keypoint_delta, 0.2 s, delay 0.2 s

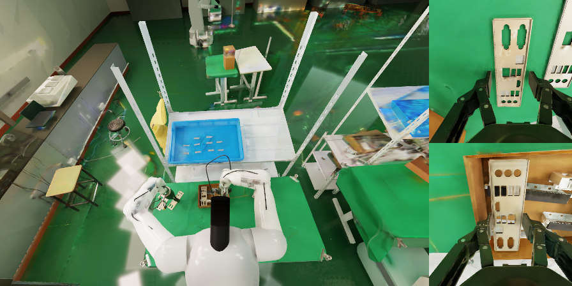R 28 1322 533, -2 99 14, -100 -1 -4, 46. L -358 1360 505, 7 99 13, -87 -1 50, 58. Camera 1373, -2 78 62, 100 3 0

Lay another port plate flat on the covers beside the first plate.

R500502501516499500485499498 L502501500548501472449501528
